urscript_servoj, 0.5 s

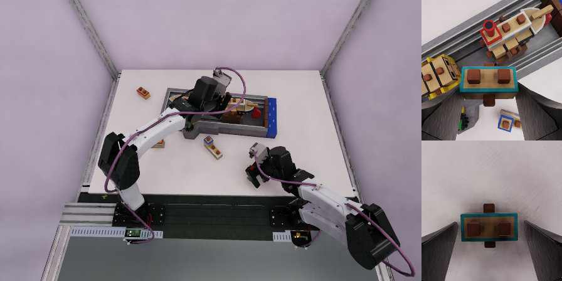R joints 30 53 13 -4 -14 -12, 189 -160 22, 49 56 -67, 75 -66 0, 86. L joints -40 99 85 -18 -8 1, 400 8 204, 73 -41 -55, -55 -83 -11, 63. Camera -168 6 935, 48 2 -88, 2 -100 -2
servoj([0.5197, 0.9248, 0.2318, -0.0710, -0.2387, -0.2159]) # right
rq_move(2) # right
servoj([-0.6978, 1.7296, 1.4751, -0.3217, -0.1442, 0.0200]) # left
rq_move(70) # left

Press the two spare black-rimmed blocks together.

servoj([0.5302, 0.9213, 0.2047, -0.0164, -0.2295, -0.2008]) # right
rq_move(1) # right
rq_move(191) # left
